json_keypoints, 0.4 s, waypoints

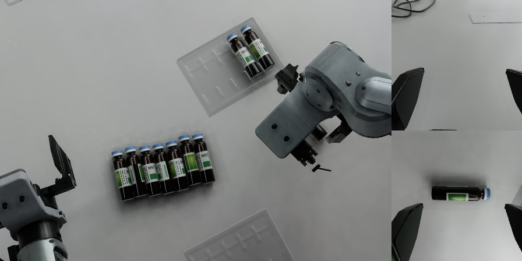R 247 -206 50, -2 0 -100, 97 26 -2, 79. L 358 155 71, 94 -10 -32, -10 -99 3, 82. Camera 153 8 848, 17 -8 -98, -44 -90 0
{"right": {"points": [249.4, -206.5, 170.2, 199.5, -219.1, 51.0, 295.3, -193.2, 49.4]}, "left": {"points": [244.7, 167.8, 109.6, 352.7, 104.7, 72.8, 363.0, 205.9, 70.1]}}

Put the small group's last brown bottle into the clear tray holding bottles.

{"right": {"points": [249.1, -208.1, 136.1, 198.3, -219.0, 17.0, 295.6, -196.1, 15.3]}}
